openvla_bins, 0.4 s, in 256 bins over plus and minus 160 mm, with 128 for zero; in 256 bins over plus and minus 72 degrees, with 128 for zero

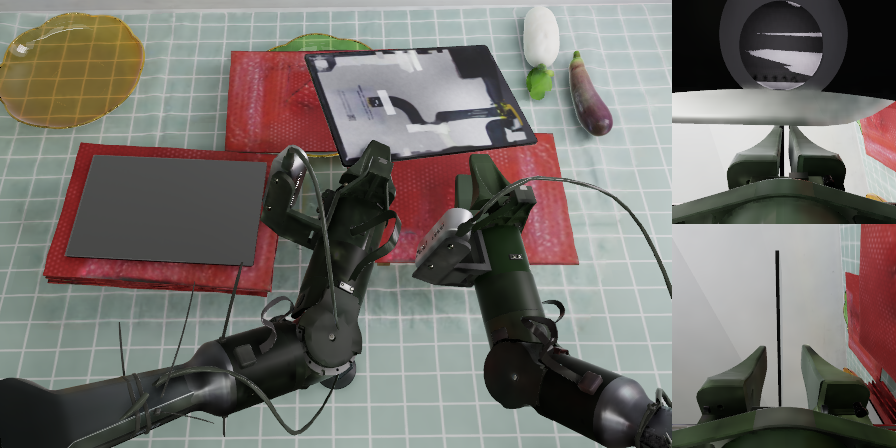R 148 -54 656, -12 -87 47, -24 49 84, 32. L 42 -72 633, 27 -80 54, -24 49 84, 6. Camera 813, -2 -45 -89

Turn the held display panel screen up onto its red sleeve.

126 110 138 128 129 128 79 128 128 128 128 128 128 0
